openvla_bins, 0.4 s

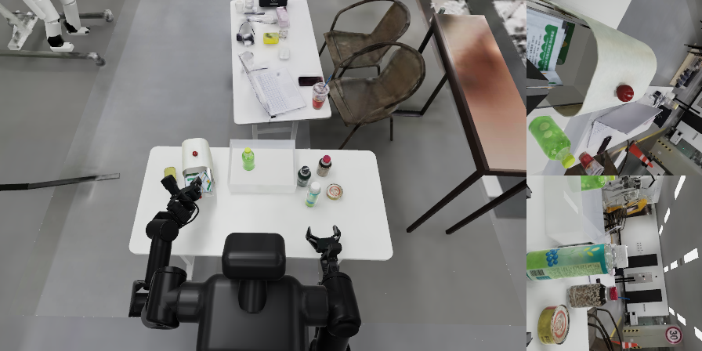R 253 212 1393, -10 -86 50, 99 -4 13, 107. L -287 23 1392, 19 -57 80, 85 -31 -42, 2. Camera 1422, 0 -48 -88

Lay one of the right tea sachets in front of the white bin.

128 128 128 128 128 128 255 117 122 91 153 121 117 0
